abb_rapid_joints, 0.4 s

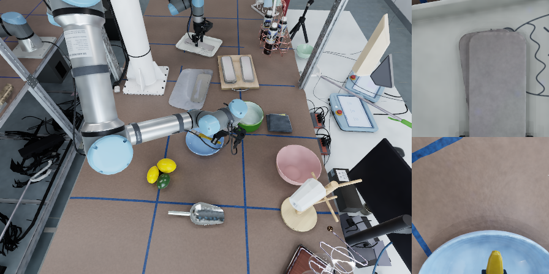R joints 56 -82 92 -81 141 61, 442 -486 57, -28 13 -95, -43 -90 0, 17. L joints -27 -87 -110 -116 -108 -41, 304 402 17, 0 0 -100, -49 -87 0, 68. Camera 431 -1119 1007, -3 56 -83, 100 5 0
T_ROB_R: MoveAbsJ [56.0,-81.9,92.0,-80.8,141.1,61.0], vmax, fine, tool0;
T_ROB_R: g_MoveTo 17.3;
T_ROB_L: MoveAbsJ [-27.4,-87.1,-110.1,-115.7,-108.2,-41.0], vmax, fine, tool0;
T_ROB_L: g_MoveTo 67.7;

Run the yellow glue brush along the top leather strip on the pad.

T_ROB_R: MoveAbsJ [54.4,-81.5,88.7,-75.8,140.1,63.5], vmax, fine, tool0;
T_ROB_R: g_MoveTo 9.5;
T_ROB_L: g_MoveTo 66.2;
